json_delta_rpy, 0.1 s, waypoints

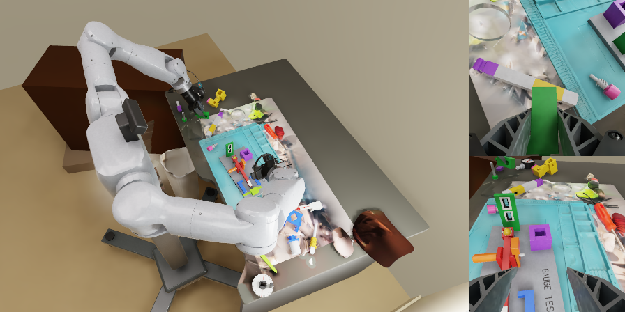R 456 -34 121, 8 79 -60, 100 -8 3, 47. L 360 353 92, 33 -38 -87, -48 -86 19, 22. Camera 68 -577 1118, 26 51 -82, 89 -45 0

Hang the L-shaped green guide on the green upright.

{"right": {"position": {"x": -17.9, "y": 19.6, "z": 13.0}, "rotation": {"roll": 0.7, "pitch": -6.8, "yaw": 4.0}, "grip": 0.56}, "left": {"position": {"x": -2.3, "y": -31.3, "z": 18.5}, "rotation": {"roll": -3.7, "pitch": 4.2, "yaw": -5.9}, "grip": 0.08}}
